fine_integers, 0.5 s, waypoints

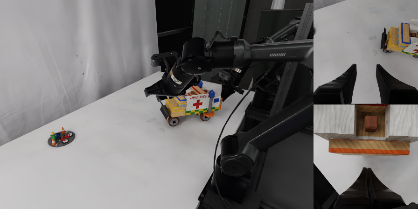R 154 -145 94, 27 33 -91, 77 -64 0, 0. L 242 244 236, 57 -37 -73, -52 -86 4, 34. Camera -47 715 497, 50 -73 -47, -83 -56 0
15419,-14453,9448,-26200,-12356,-5814,0,24225,24445,23594,26341,-7127,10202,3435

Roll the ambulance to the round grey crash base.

15419,-14453,9448,-26200,-12356,-5814,0,23955,25468,24041,26223,-6916,11359,3449
